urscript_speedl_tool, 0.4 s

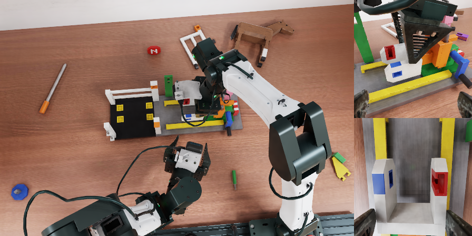R 75 827 332, -25 97 -4, -8 3 100, 62. L 50 793 203, 26 27 93, 96 1 -27, 76. Camera 910, 1 94 33, 100 -1 0

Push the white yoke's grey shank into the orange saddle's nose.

speedl(in_tool([-0.115, -0.031, -0.118, -0.09, -0.27, 0.02]), a=5) # right
rq_move(143) # right
speedl(in_tool([0.000, 0.000, 0.000, 0.00, 0.00, 0.00]), a=5) # left
rq_move(54) # left
